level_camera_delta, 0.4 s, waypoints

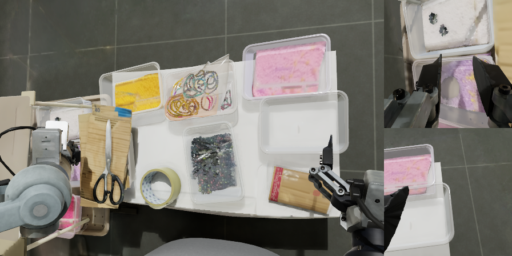R 96 499 5, 8 61 79, 100 0 -9, 92. L -549 599 1, -57 78 28, 80 60 -3, 27. Camera 700, -33 94 5, 94 33 0

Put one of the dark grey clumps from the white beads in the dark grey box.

R500500500500500500501 L411578528517476500501
